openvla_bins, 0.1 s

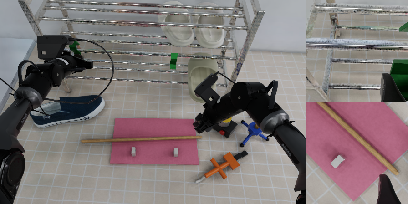R 149 56 720, -29 33 90, 68 -58 44, 40. L -252 -140 781, 6 -33 94, 100 5 -5, 22. Camera 764, 0 -58 -81

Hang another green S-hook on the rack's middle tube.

131 132 136 129 120 103 103 128 128 128 128 128 128 0
